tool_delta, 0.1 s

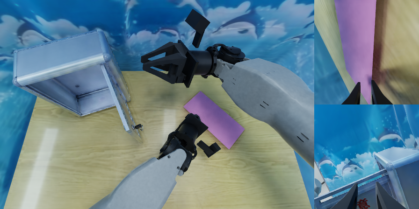R -25 264 193, -95 -26 -18, -26 36 90, 23. L 133 516 133, 45 65 61, -48 75 -45, 14. Camera 548, -1 94 34, 100 2 0

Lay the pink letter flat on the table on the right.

R500500500500500500501 L495513470498500499501
